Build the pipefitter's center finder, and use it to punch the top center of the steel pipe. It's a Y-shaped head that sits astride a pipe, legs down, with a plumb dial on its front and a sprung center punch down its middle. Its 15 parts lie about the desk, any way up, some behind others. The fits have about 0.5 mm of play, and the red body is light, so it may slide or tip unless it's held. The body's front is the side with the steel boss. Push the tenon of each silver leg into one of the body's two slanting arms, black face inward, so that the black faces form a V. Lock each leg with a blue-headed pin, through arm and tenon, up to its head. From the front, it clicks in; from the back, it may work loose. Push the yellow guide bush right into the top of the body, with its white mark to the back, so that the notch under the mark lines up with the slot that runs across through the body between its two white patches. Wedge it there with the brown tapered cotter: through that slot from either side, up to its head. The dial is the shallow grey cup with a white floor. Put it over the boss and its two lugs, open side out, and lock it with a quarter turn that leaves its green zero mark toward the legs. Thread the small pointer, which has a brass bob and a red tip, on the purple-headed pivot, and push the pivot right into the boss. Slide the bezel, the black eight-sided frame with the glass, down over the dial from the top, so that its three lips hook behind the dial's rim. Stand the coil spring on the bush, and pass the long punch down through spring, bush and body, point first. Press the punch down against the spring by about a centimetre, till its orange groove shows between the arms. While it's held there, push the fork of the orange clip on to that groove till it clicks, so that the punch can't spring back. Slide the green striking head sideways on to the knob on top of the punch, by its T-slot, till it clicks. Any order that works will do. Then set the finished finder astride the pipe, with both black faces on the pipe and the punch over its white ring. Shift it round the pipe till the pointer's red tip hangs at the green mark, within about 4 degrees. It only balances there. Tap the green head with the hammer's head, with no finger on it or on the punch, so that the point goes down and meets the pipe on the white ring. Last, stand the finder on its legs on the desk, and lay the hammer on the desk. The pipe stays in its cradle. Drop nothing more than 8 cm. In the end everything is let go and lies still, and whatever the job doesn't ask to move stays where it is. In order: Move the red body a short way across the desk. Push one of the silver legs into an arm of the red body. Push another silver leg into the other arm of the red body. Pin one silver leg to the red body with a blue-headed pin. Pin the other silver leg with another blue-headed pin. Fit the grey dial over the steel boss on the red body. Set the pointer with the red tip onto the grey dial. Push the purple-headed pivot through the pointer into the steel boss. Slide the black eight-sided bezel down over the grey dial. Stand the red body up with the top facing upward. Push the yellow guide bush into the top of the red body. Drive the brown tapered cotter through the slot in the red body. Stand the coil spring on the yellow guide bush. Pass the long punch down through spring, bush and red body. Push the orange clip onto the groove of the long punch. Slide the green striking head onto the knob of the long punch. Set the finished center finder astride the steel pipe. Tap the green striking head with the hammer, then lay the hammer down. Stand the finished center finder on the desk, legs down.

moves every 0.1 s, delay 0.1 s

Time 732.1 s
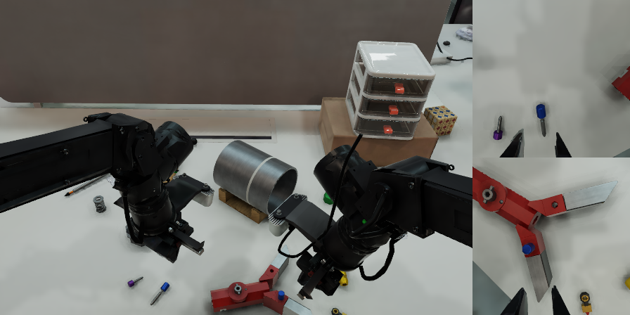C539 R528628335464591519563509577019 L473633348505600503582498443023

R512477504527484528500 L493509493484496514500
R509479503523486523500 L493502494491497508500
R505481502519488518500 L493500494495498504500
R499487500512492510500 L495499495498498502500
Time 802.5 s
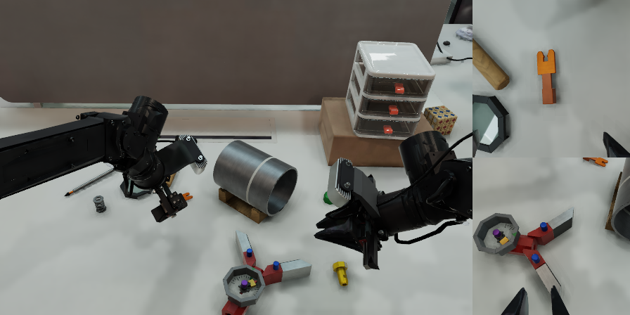C539 R533620351423560522527500596018 L462636389509588546558533425087

L464505525495462477500
L463506523495463477500
L470505517496470481500
L477504512497477485500
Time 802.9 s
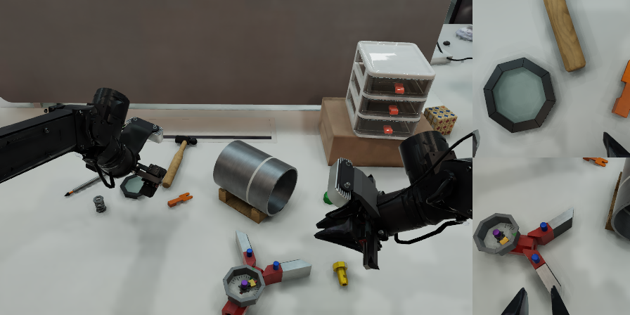C539 R533620351423560522527500596018 L447637399510588547592510462087

L492503506499488491500
L504502502500496495500
L506502501
L504502500
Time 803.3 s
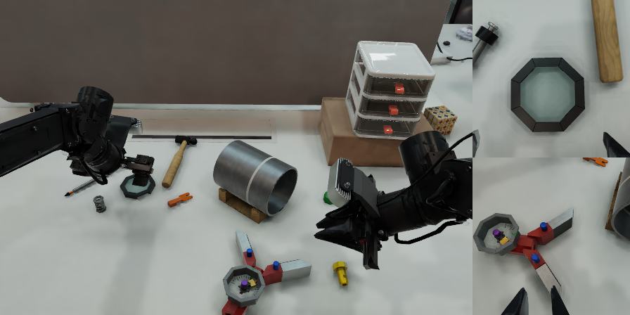C539 R533620351423560522527500596018 L443638401510587548597501478087

L502502501
L501501501
L501501501
L501501501
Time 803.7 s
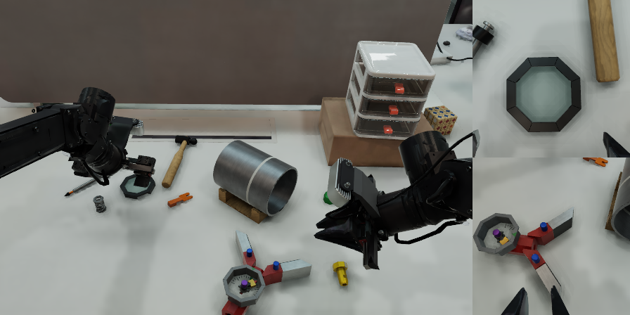C539 R533620351423560522527500596018 L443638401510587547597501477087

hold
hold
hold
hold
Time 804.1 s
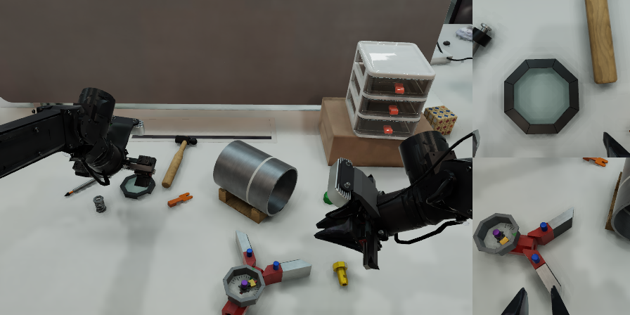C539 R533620351423560522527500596018 L444638401511587548597500477087

L501509506
L501518512499499501500
L501522513
L500520511
L501514511
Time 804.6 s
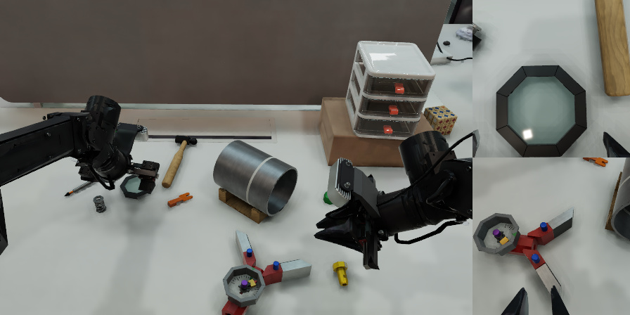C539 R533620351423560522527500596018 L444645404511588546597500477087

L501512511
L501509508
L500506506
L500502504
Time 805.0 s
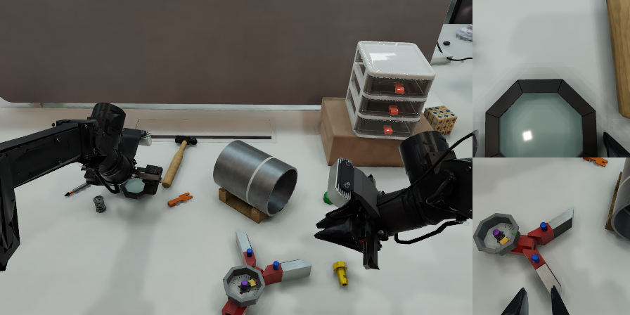C539 R533620351423560522527500596018 L444650407511588546597500478087

L500500503
hold
hold
L500499501501499500460
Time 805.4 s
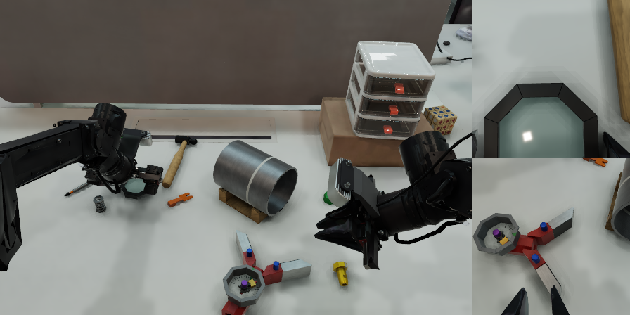C539 R533620351423560522527500596018 L444650408511588547597500478087

L500499501501499500460
L499500501500500500460
L499500500500500500460
L500500499500500500460
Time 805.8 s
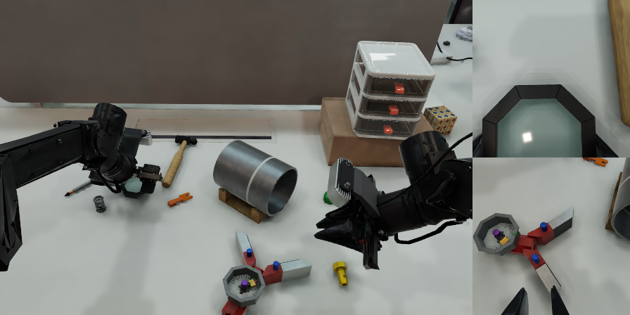C539 R533620351423560522527500596018 L445650408511587548598500478072

L500500499500500500460
hold
hold
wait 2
L500496500
